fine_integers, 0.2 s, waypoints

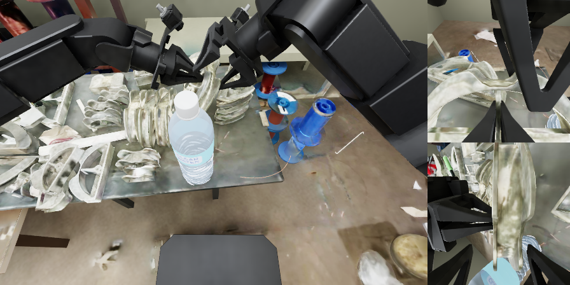R 530 34 189, -2 70 -71, 4 -71 -70, 65. L 555 62 165, 3 -88 -48, -100 -4 1, 5. Base. Camera 219 25 456, 50 0 -87, 1 -100 0
52961,3439,18858,-23641,-563,41,6546,55467,6201,16537,16106,-15324,9369,465,0,0,0

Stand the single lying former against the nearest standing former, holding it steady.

53039,3605,18758,-23641,-557,2,6616,55540,6202,16694,16098,-15335,9395,0,0,0,-3
